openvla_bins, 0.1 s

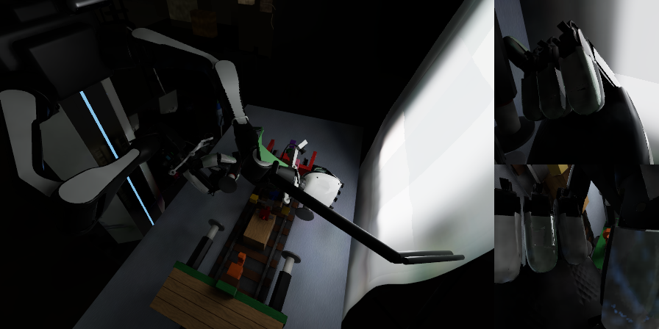R -41 12 699, 93 -3 -36, -19 -89 -42, 28, tips 39 95 68, 40 41 73, 23 74 8, 39 72 -5, 53 72 -17. L 193 72 676, 13 43 90, 91 31 -28, 28, tips 29 -100 73, 31 -45 74, 20 -74 9, 32 -73 -5, 47 -73 -20. Camera 679, 0 -68 -73

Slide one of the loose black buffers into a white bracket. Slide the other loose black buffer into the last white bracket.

132 126 130 138 130 136 1 128 128 128 128 128 128 128 128 128 128 128 128 128 128 128 128 128 128 128 128 128 1 128 128 128 128 128 128 128 128 128 128 128 128 128 128 128
